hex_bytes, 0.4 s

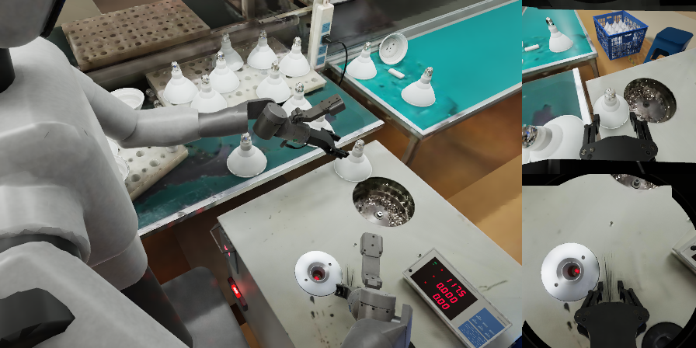R 217 801 305, 11 86 50, 98 0 -20, 29. L 229 690 682, 83 53 19, 22 -1 -97, 59. Camera 811, 0 77 64, 100 0 0

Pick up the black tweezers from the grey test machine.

8077FC7F77F77F1800FFF7FB7E88617FF8018032C2
